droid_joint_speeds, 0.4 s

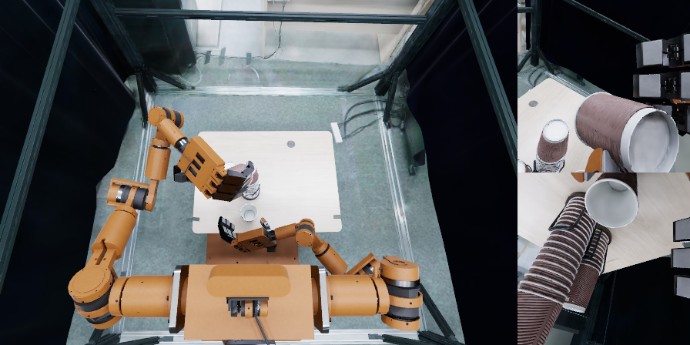R joints 106 -83 -131 -100 -110 -72 52, 272 -1 176, 89 -12 -44, -27 -92 -29, 104, tips -128 -35 145, -211 -152 119, -188 -184 116, -163 -211 102. L joints -144 -88 -75 65 -123 -118 -78, 367 84 565, 46 -39 -80, -7 -91 40, 51, tips -131 57 131, -156 127 127, -119 142 128, -93 166 116. Camera 78 -10 1463, 32 -1 -95, 0 -100 2

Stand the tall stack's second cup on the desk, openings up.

[0.00, 0.01, 0.02, 0.00, 0.03, -0.01, 0.00, 0.09, 0.000, 0.000, 0.000, 0.000, 0.000, 0.000, 0.000, 0.000, 0.000, 0.000, 0.000, 0.000, 0.00, 0.00, 0.00, 0.00, -0.01, -0.01, 0.02, 0.59, 0.000, 0.000, 0.000, 0.000, 0.000, 0.000, 0.000, 0.000, 0.000, 0.000, 0.000, 0.000]
